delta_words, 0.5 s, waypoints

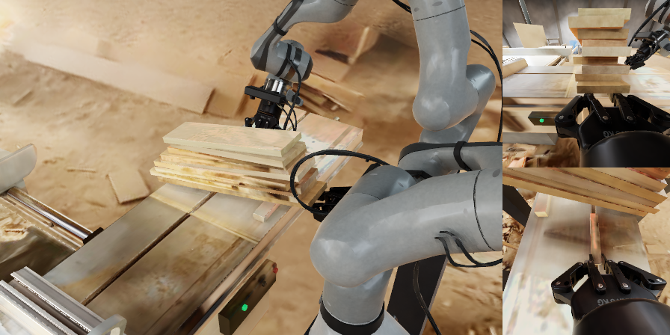R 17 841 1244, -33 78 -53, -84 1 54, 22. L 147 773 919, -81 24 53, 55 0 84, 39. Camera 866, 0 59 81, 100 0 0

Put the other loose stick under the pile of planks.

R left 38 down 2 near 46 tipaway 0 close 22 L right 0 tipaway 0 close 1
